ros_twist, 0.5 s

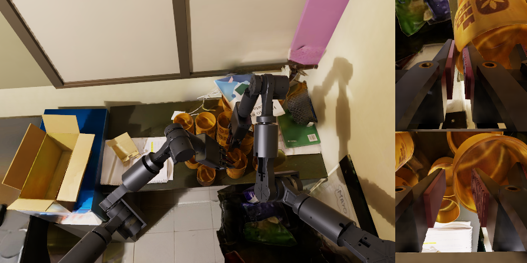R 528 -125 206, -6 14 -99, -100 0 6, 27. L 454 -119 192, 2 -53 -85, 100 -7 7, 8. Camera 17 18 1270, 48 -2 -88, -7 -100 -2

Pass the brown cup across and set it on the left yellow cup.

right_twist: {linear: {x: 0.001, y: -0.004, z: 0.039}, angular: {x: 0.00, y: 0.00, z: 0.00}}
right_gripper: {position: 0.028}
left_twist: {linear: {x: 0.079, y: 0.180, z: -0.040}, angular: {x: 0.00, y: 0.02, z: 0.22}}
left_gripper: {position: 0.000}
